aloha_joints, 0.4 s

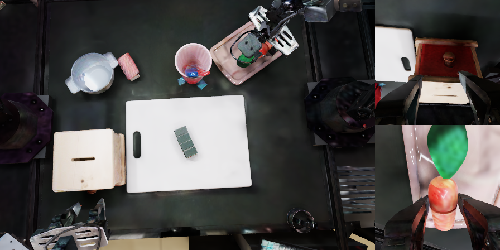R joints -44 1 41 0 47 -81, 204 -261 36, 0 -1 -100, 80 60 0, 36. L joints -52 15 10 17 87 27, -216 217 122, 42 -3 -91, -11 99 -8, 48. Camera -134 -23 712, 17 0 -99, -5 -100 -1
[-0.916, 0.254, 0.178, 0.304, 1.518, 0.463, 0.78, -0.767, 0.020, 0.711, -0.005, 0.813, -1.416, 0.59]

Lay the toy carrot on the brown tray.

[-0.966, 0.344, 0.138, 0.326, 1.604, 0.483, 0.78, -0.765, 0.029, 0.729, -0.004, 0.813, -1.412, 0.48]
